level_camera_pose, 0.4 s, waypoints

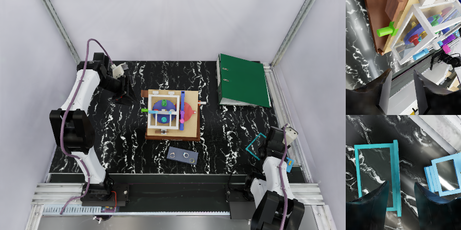R 435 925 360, 53 71 47, 67 -1 -75, 40. L -178 765 525, 63 77 15, 78 -63 -2, 36. Camera 968, -1 86 51, 100 1 0
R609731340553571547567499425040 L455691381563577515578437498036

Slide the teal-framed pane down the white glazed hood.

R609736342551571549569499428040 L455691381563576515577437498036
